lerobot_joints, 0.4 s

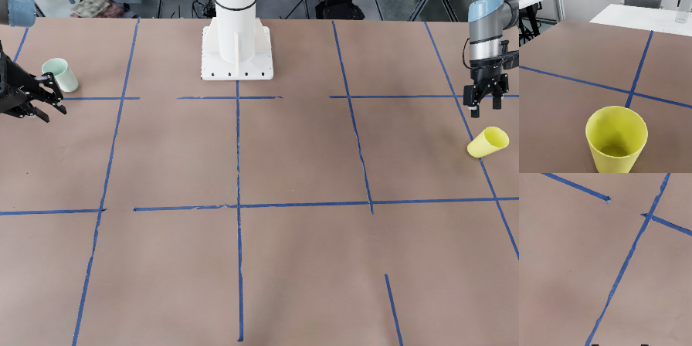R joints 60 -86 121 -96 135 16, 425 -438 230, -6 13 -99, 41 -90 -14, 40. L joints -16 -52 -99 -156 -51 -101, 362 772 109, 72 26 -64, 34 -94 0, 88. Camera 848 4 805, -40 6 -91, 5 100 5
{"right_j1.pos": 59.8, "right_j2.pos": -86.2, "right_j3.pos": 121.5, "right_j4.pos": -96.3, "right_j5.pos": 135.0, "right_j6.pos": 16.2, "right_grip.pos": 45, "left_j1.pos": -16.3, "left_j2.pos": -51.6, "left_j3.pos": -98.9, "left_j4.pos": -156.2, "left_j5.pos": -51.3, "left_j6.pos": -101.5, "left_grip.pos": 99}

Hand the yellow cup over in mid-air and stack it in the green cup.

{"right_j1.pos": 59.8, "right_j2.pos": -86.2, "right_j3.pos": 121.5, "right_j4.pos": -96.3, "right_j5.pos": 135.1, "right_j6.pos": 16.2, "right_grip.pos": 45, "left_j1.pos": -24.5, "left_j2.pos": -59.4, "left_j3.pos": -91.3, "left_j4.pos": -160.7, "left_j5.pos": -56.5, "left_j6.pos": -93.6, "left_grip.pos": 100}
